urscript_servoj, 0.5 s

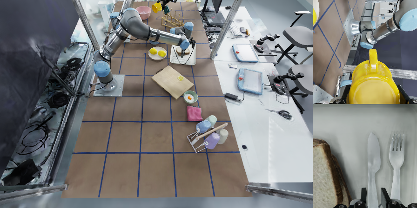R joints 107 -43 66 -114 -91 25, 696 -13 46, -1 0 -100, -14 -99 0, 25. L joints -64 -122 -66 -159 71 84, 444 341 335, -68 -70 -21, -11 -18 98, 66. Camera 423 -1126 1010, 1 49 -87, 100 0 1
servoj([1.8746, -0.7553, 1.1518, -1.9848, -1.5856, 0.4386]) # right
rq_move(183) # right
servoj([-1.1207, -2.1305, -1.1525, -2.7812, 1.2347, 1.4714]) # left
rq_move(62) # left

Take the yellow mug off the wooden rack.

rq_move(184) # right
servoj([-0.9129, -2.0978, -1.7602, -3.0466, 0.7693, 2.0963]) # left
rq_move(179) # left
